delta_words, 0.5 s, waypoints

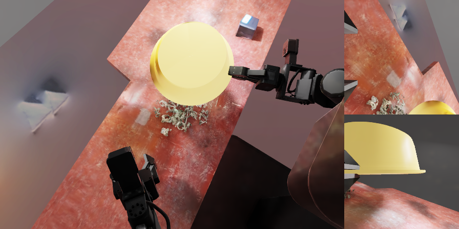R 183 616 382, -97 2 24, 9 96 25, 6. L -100 610 107, -26 71 66, 93 0 37, 67. Camera 711, 0 93 37, 100 0 0

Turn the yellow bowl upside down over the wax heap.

R left 21 down 26 near 74 tipnear 10 ccw 8 tipleft 3 close 6 L open 1
